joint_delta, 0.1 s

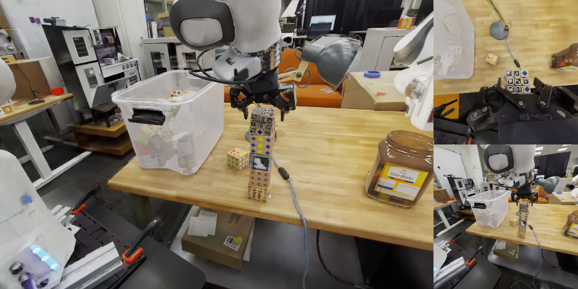R joints -50 1 20 -140 46 156 94, 489 -261 262, 45 8 -89, 25 -97 4, 87. Camera -1 -468 486, 70 52 -49, 57 -82 -5

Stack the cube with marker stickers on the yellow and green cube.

R496472495497484472517501
